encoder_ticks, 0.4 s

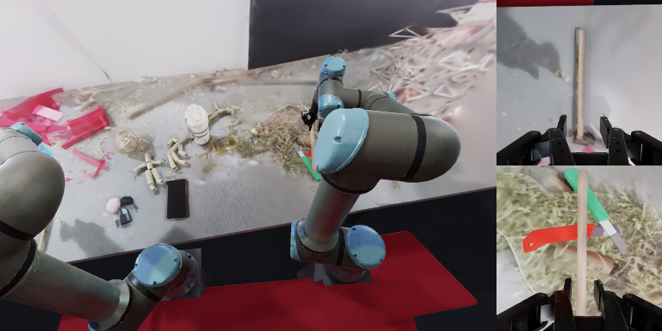R joints 77 -80 115 -125 -91 -5, 511 -276 99, -1 0 -100, 14 99 0, 31. L joints 138 -73 100 -118 -91 45, 285 803 135, 1 0 -100, -6 100 0, 47. Camera -137 38 982, 49 -3 -87, -8 -100 -2
2920,1142,3352,627,1017,1995,31,3622,1215,3189,706,1011,2565,47

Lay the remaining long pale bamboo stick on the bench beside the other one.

2922,1197,3370,554,1017,1997,31,3622,1215,3189,706,1011,2565,47
